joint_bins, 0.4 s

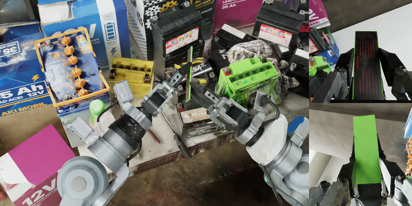R joints -157 -29 96 108 162 14 -45, 569 -73 321, 67 67 33, 37 8 -93, 34. L joints 29 -64 2 -100 -119 20 -7, 606 -68 336, 57 -80 20, -36 -3 93, 34. Camera 116 100 1108, 48 -10 -87, -21 -98 0

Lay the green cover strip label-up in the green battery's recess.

128 128 128 128 128 128 128 153 128 128 128 128 128 128 128 0
